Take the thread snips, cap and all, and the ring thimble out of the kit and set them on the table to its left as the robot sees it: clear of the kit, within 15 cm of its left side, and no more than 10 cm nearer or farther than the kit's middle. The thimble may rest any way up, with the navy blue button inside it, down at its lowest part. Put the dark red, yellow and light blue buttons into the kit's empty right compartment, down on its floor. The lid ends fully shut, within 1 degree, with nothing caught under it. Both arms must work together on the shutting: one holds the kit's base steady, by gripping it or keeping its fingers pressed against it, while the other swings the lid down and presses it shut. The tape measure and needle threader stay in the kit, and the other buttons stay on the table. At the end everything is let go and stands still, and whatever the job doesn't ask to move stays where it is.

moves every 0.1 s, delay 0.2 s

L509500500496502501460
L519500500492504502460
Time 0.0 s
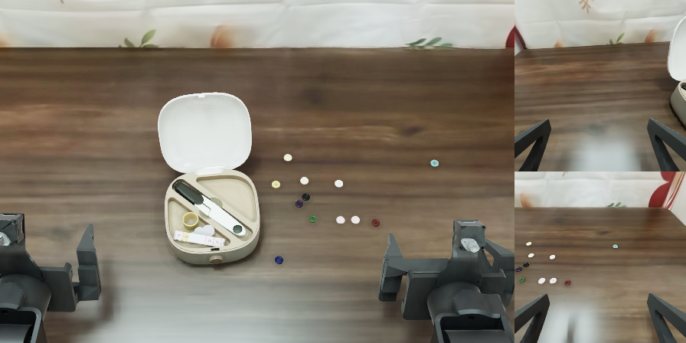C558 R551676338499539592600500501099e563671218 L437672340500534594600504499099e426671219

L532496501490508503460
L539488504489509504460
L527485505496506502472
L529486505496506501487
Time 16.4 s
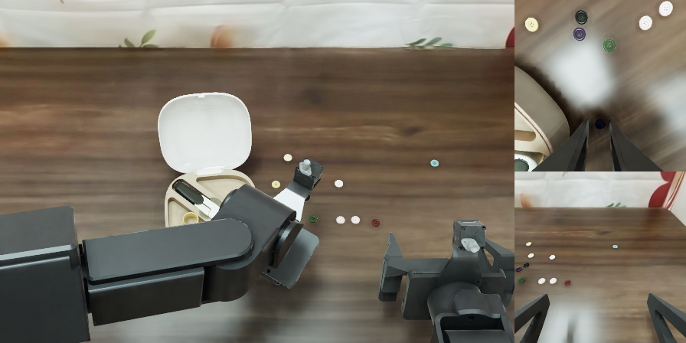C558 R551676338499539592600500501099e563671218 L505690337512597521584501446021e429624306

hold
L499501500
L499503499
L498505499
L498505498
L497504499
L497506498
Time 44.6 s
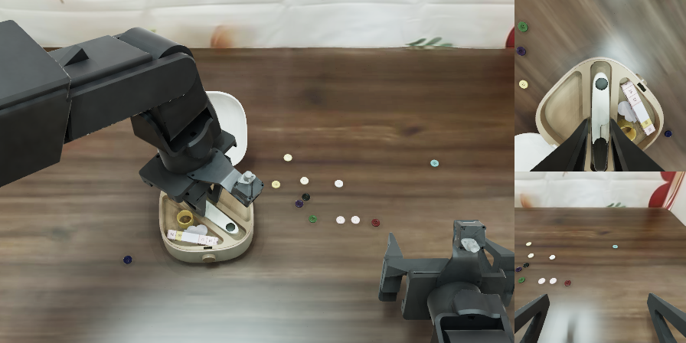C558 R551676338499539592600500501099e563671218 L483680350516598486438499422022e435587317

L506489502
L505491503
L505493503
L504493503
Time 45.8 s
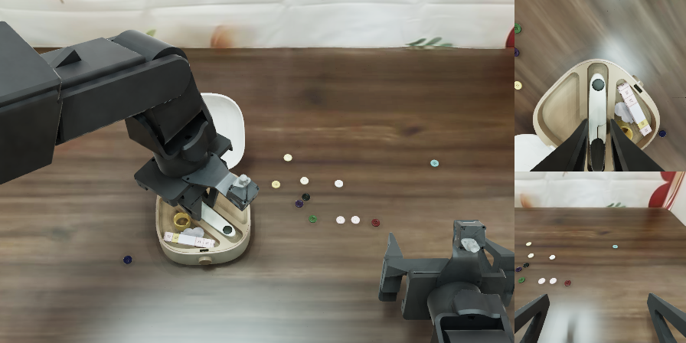C558 R551676338499539592600500501099e563671218 L482680349516598485437499422022e434587317

L502497501
hold
hold
hold
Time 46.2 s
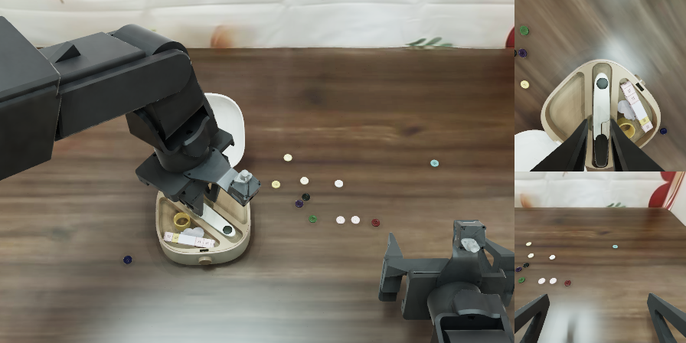C558 R551676338499539592600500501099e563671218 L483678349517598486437500422022e434586317

L498501500
L496501500
L496503500
L495504500
L494505499
L495507498
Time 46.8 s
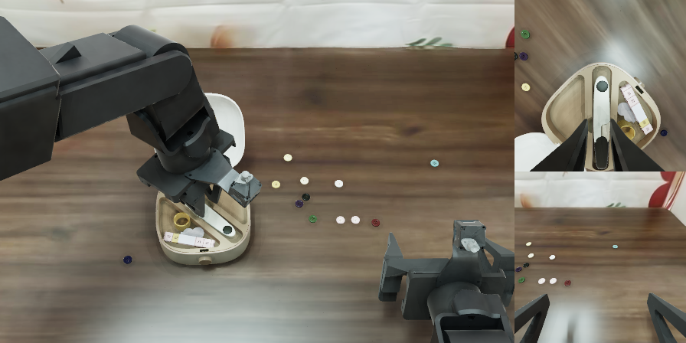C558 R551676338499539592600500501099e563671218 L483678349518597486437500423022e433586317

L495508498
L495508498
L495509498
L496510498
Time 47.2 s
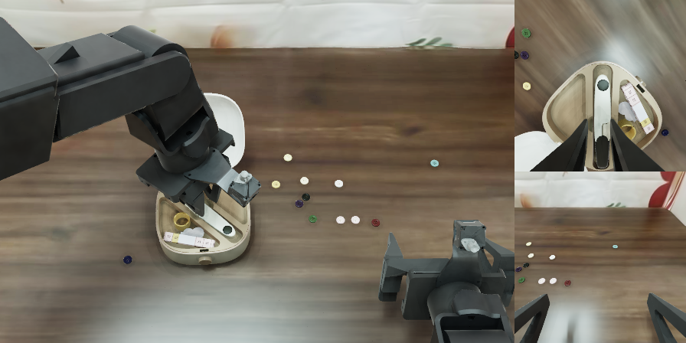C558 R551676338499539592600500501099e563671218 L483678349518597487437501423022e433586317

L496511497
L496512497
L496512496
L496510496
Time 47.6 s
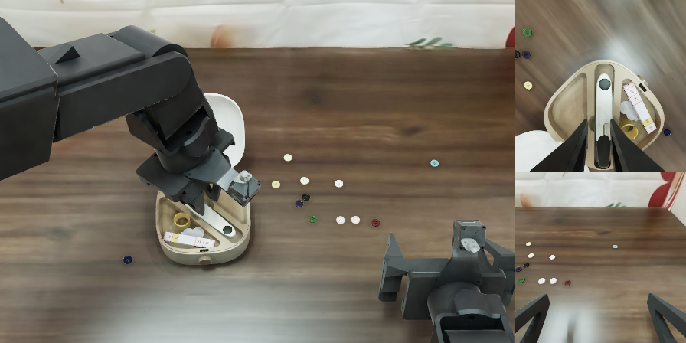C558 R551676338499539592600500501099e563671218 L483678350518597487436502423022e433586317

L496509497
L496509497
L496509497
L495508498
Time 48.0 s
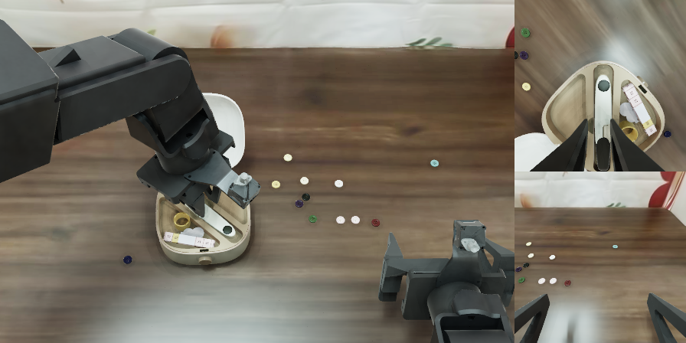C558 R551676338499539592600500501099e563671218 L483679349519597487436502423022e433586317

L496505499
L497504499
L499502499
L499502500
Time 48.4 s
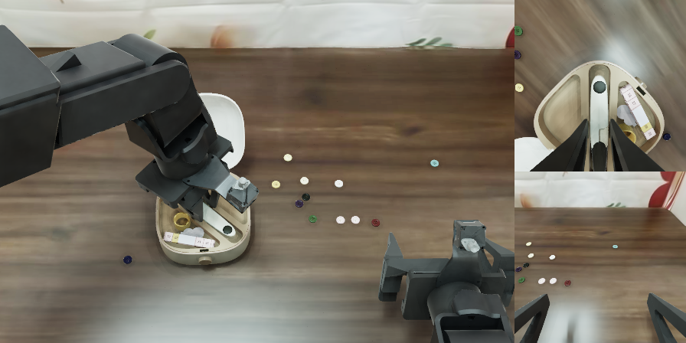C558 R551676338499539592600500501099e563671218 L482681349518597486437501423022e433587317

hold
L499502499
L499502500
L500502499
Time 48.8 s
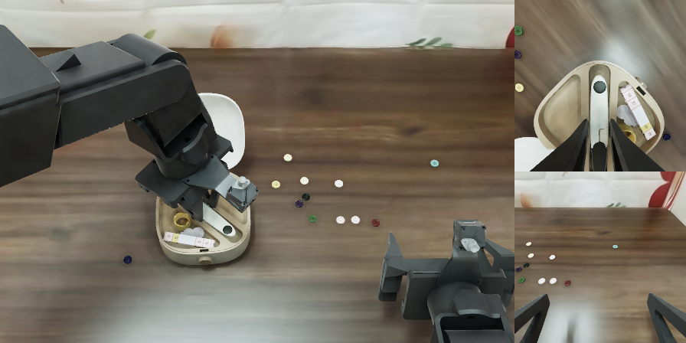C558 R551676338499539592600500501099e563671218 L482681349518597486437501423022e433587317

L499502499
L499502499
L500502499
L500502499
L499502499
L499502499500500501495
L500503499500500501495
L500503499
L499503500
L499503500
L499503500
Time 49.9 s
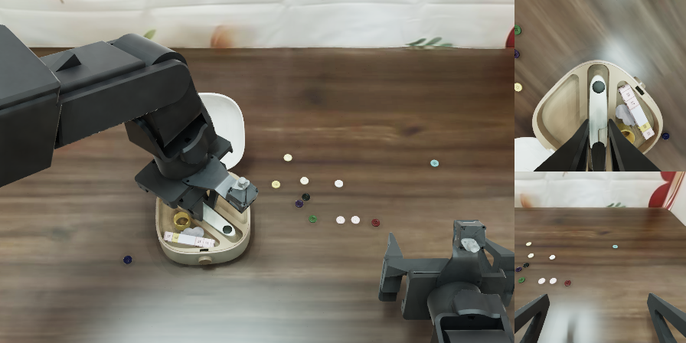C558 R551676338499539592600500501099e563671218 L482681349518597486437500423019e433587317

L499503500
L498503500
L498503500
L499503500
L499503500
L498503500
L498503500
L499503500
L499503500
L498503500
L498503500
L499503500
L499503500500500500493
L498503500500500500493
L498503500500500500494
L499503499500500500495
L499503499500500501495
L500502500500500500505
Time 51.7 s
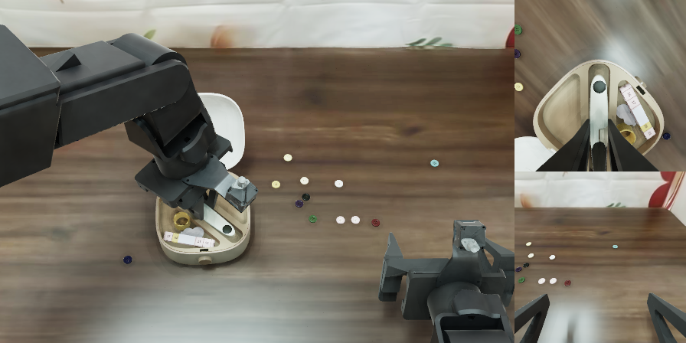C558 R551676338499539592600500501099e563671218 L482681349518597486437500423017e433587317

L500500501
L498499503
L499497504501500501500
L498495505
L499493505
